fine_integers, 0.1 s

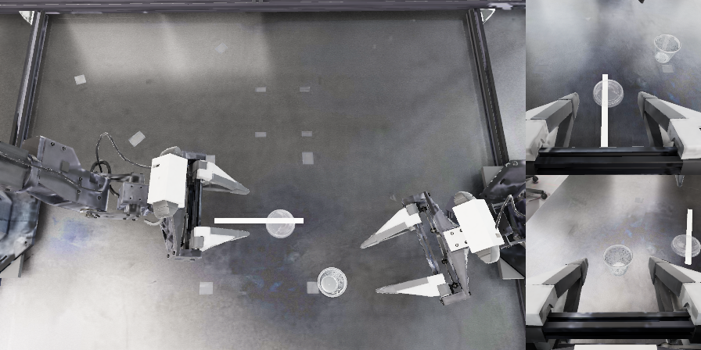R -83 -168 90, -26 91 -33, 96 28 0, 60. L -2 26 86, -1 -90 -44, -100 0 1, 59. Camera -172 -11 774, 31 1 -95, 0 -100 -1
-8347,-16835,8985,-12010,-15989,-8577,5959,-243,2575,8572,15323,-15321,9495,5863

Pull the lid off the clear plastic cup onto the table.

-8284,-17104,8643,-12111,-16097,-8522,6000,-145,2520,8809,15307,-15280,9532,5998
